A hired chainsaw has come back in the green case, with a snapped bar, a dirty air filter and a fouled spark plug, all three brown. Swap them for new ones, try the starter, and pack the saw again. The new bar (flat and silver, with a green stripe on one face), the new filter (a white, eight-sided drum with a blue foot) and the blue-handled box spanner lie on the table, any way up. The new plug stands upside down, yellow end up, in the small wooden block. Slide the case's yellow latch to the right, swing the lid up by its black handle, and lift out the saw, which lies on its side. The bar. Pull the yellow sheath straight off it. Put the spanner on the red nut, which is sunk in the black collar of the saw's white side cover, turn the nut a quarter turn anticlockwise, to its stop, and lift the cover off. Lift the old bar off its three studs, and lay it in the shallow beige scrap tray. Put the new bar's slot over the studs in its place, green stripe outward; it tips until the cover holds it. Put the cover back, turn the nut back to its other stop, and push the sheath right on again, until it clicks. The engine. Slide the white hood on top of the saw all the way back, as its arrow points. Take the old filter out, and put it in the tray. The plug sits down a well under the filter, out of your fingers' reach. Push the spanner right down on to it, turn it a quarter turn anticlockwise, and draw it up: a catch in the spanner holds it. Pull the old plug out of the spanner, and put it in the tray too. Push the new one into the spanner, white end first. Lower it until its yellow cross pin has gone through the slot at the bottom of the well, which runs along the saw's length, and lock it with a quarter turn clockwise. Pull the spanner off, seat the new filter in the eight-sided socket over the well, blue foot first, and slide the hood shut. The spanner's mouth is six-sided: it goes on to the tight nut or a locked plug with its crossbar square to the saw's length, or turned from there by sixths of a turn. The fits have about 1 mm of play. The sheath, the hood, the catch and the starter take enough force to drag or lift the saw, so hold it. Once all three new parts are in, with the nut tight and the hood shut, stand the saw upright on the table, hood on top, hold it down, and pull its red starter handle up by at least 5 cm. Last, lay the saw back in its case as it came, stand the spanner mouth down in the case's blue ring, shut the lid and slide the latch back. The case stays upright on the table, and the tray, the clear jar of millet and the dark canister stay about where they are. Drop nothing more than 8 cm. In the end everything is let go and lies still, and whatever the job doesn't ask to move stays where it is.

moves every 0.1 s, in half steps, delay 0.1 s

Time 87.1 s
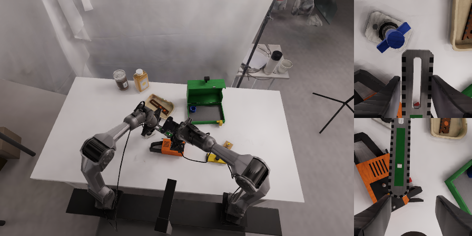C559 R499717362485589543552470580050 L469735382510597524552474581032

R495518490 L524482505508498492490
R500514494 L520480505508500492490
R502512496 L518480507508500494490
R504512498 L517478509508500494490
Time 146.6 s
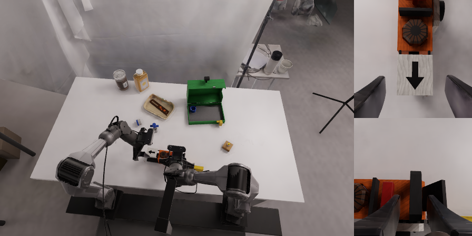C559 R500738340509579561599501484030 L465734346546588493485500401063

R500504500 L562496497500496494487
R500504500 L558502501500494494487
R500504500 L538506504500494496493
R500504500 L518506507
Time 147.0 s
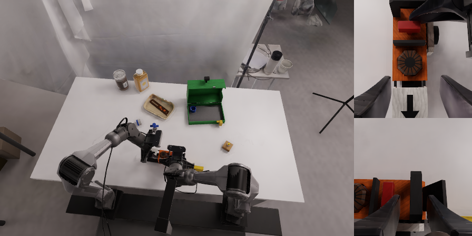C559 R500738340509579561599501484030 L475733343549587492483500401051

R502478502500498500500 L505506510
R504450502500494500500 L503506510
R506446502500478504500 L501506510
R510454501500466508500 L500506508
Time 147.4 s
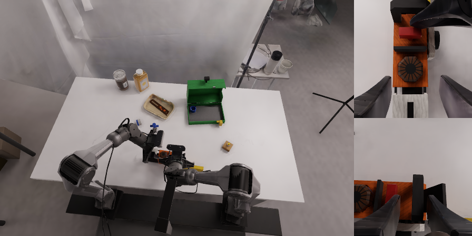C559 R499733340505578562599502489030 L476733344549587492484500401050

R512472501501456510500 L500504508
R510484499503450510500 L500504504
R506486500507448510540
R504486500509448510540
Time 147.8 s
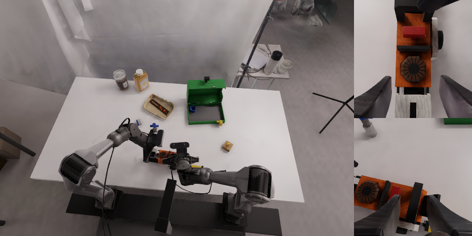C559 R501729341485578561599508514045 L476734345549587493486500401050

R504488500510448507525
R504488498510448507506
R504490496512448505500
R504490496514448505500
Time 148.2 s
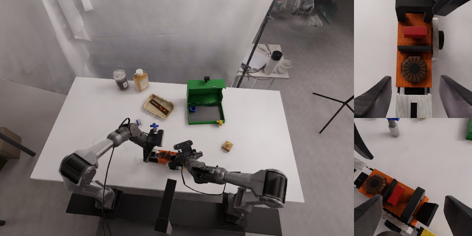C559 R502727341466573559591510540070 L476734345549587493486500401050

R506494496516448505500
R506494496518448505500
R506496494520450505500
R506496494520450503500
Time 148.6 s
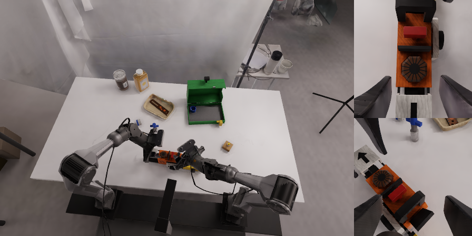C559 R503726342451568554578508562070 L476734345549587493486500401050

R506500492520450503500
R505502490522448503500
R505504490520448505500
R505506490520448507500
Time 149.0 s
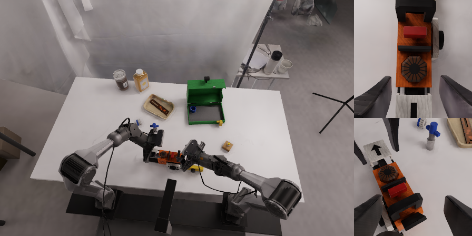C559 R504726342436562546559500581070 L476734345549587493486500401050

R507516490517448509500
R507524486513448511500
R505524486507456514500
R503520484501466516500
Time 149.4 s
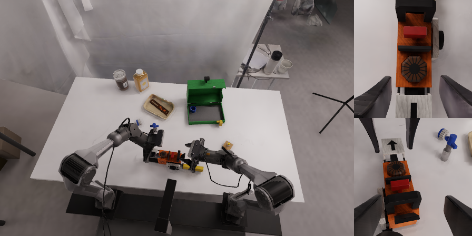C559 R506728343423555532535494594070 L476734345549587493486500401050

R503516486499474516500
R503512490497478516500
R502512492497480514500
R500510496497482514500
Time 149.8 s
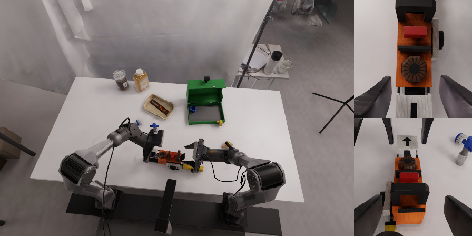C559 R507733341415550518520498598070 L477734345549587493486500401050

R498502498499488512500
R498496498499494510500
R498492500500498508500
R498492500
